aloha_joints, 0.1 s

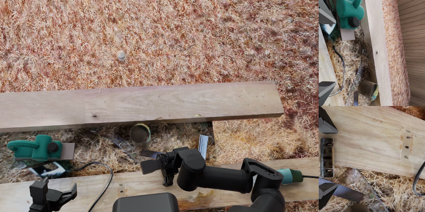R joints -38 -40 73 -131 18 67 67, 281 -46 72, -6 30 -95, 98 20 0, 96. L joints 53 7 43 -159 21 48 -33, 256 330 198, 79 -22 -57, -26 -97 1, 107. Camera 46 -43 1264, 42 -1 -91, -7 -100 -2
[0.923, 0.128, 0.742, -2.773, 0.370, 0.832, -0.575, 1.00, -0.665, -0.698, 1.268, -2.290, 0.315, 1.178, 1.171, 0.90]

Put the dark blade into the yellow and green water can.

[0.923, 0.128, 0.742, -2.773, 0.370, 0.832, -0.575, 1.00, -0.725, -0.720, 1.273, -2.284, 0.288, 1.075, 1.246, 0.90]
